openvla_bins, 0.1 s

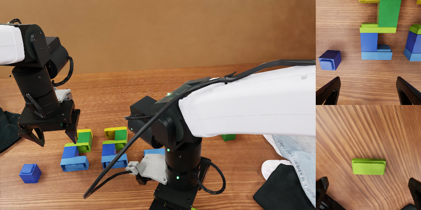R 48 194 492, 6 77 63, 42 -59 69, 93. L -228 81 574, 3 78 63, 100 -8 5, 71. Camera 543, -3 -75 -66

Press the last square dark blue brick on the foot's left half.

128 128 128 128 128 128 255 111 133 129 127 129 127 192
